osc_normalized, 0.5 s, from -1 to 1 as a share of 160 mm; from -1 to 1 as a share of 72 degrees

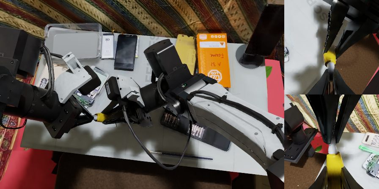R 229 90 124, -34 89 -30, 94 29 -18, 19. L 222 130 163, -2 -53 -85, -68 -62 40, 8. Camera 126 7 663, 28 1 -96, 1 -100 -1

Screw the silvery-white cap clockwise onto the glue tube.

[-0.002, 0.000, 0.002, 0.001, 0.002, 0.001, 0.83, 0.000, -0.005, -0.001, -0.003, 0.000, -0.003, 1.00]
